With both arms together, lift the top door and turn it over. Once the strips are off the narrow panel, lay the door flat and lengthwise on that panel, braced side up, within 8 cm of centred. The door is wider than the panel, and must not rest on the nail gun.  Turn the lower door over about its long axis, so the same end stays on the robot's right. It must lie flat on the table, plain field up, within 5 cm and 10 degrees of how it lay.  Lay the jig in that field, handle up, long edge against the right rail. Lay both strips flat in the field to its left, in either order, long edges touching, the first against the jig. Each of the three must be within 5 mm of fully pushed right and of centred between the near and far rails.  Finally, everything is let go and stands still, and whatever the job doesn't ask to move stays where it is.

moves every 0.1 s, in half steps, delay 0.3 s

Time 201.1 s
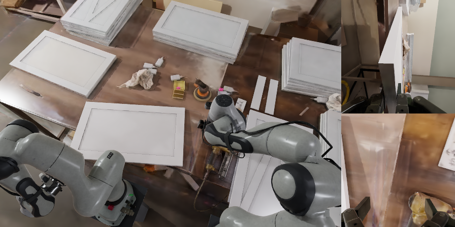C562 R556774367502600502599498484088e592640273 L374792341551511585502401511017e363671309

R493504466486494503500 L508496503509504496490
R493504471487494505500 L508492503507504497490
R492504473487494505500 L508490503507504497490
R493504477489496504500 L510488503507504497490
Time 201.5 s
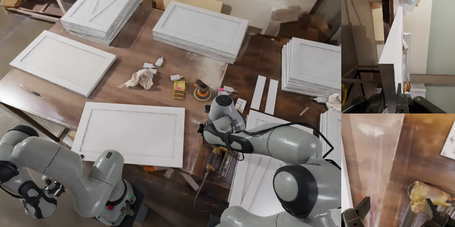C562 R556774361502600495599498488088e592640273 L373798341552506585502400506017e359679308

R493504477489496504500 L510492503507504497490
R493502477489496504500 L509498501507504497490
R494502479490498506500 L509500501507504497490
R494500485491498505500 L509498501507504497490
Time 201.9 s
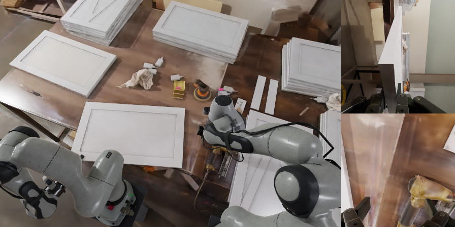C562 R555775358501600491600498491088e593640273 L373799341552504585502400504017e358681308

R496498491493500505500e503502501 L509498501507504497490
R497498493494500502500e500500500 L509498501506502498490
R498498494 L509498501506502498490
R500498494 L509498501505502496490
